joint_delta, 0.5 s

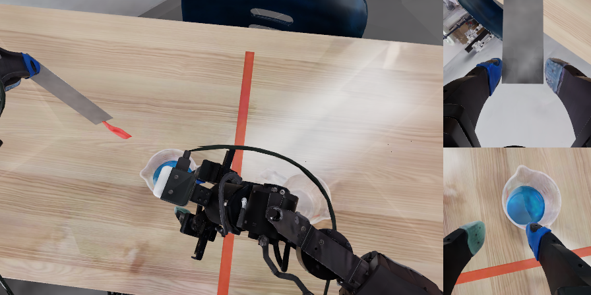R joints 34 22 -63 96 32 18 -41, 249 85 150, 18 63 -75, 98 -17 9, 40. L joints -74 -79 67 77 59 -4 -58, 358 302 307, 56 -43 -71, -13 80 -59, 42. Camera 141 9 763, 30 4 -95, 13 -99 0

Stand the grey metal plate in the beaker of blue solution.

R488693565594580570531500 L534458520671507422614486
